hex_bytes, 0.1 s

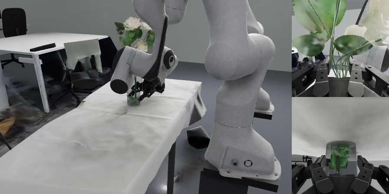R -52 489 1292, -64 49 -59, 68 0 -74, 66. L -58 277 1270, 13 -12 98, 99 0 -13, 34. Camera 526, 0 35 94, 100 -1 0

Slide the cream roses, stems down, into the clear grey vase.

800800800800800800B317F57FD7F7800800800FFF
